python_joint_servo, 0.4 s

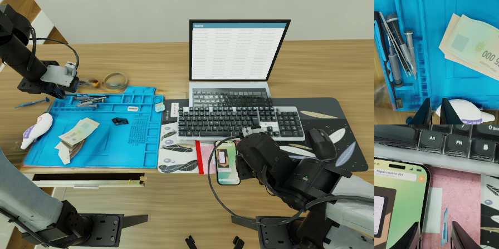R joints 45 64 27 -28 18 30, 204 -170 50, 51 7 -86, 17 -98 2, 28. L joints 17 117 109 -82 0 109, 372 409 141, -1 0 -100, -100 4 1, 11. Camera 55 0 564, 45 2 -89, 1 -100 -1
right.servo_j([0.781, 1.112, 0.478, -0.494, 0.311, 0.531])
right.gripper.move(0.028)
left.servo_j([0.288, 2.035, 1.897, -1.437, 0.001, 1.894])
left.gripper.move(0.011)

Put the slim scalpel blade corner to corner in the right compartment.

right.servo_j([0.777, 1.128, 0.447, -0.465, 0.346, 0.541])
right.gripper.move(0.027)
